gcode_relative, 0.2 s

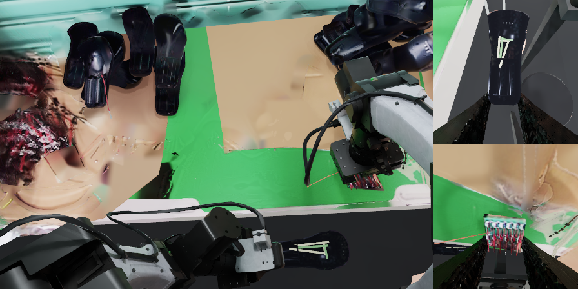R 252 -171 26, -12 -7 -99, 30 -95 3, 54. L 106 5 -24, 13 -67 -73, -99 -15 -3, 43. Camera -5 4 850, 35 10 -93, 4 -100 -9

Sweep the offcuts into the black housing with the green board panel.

T1 G91 G1 X-0.3 Y0.7 Z-2.6 A0.0 B0.5 C0.2 S13.8
T2 G91 G1 X-0.6 Y0.8 Z22.7 A-0.3 B-0.1 C-0.2 S0.0
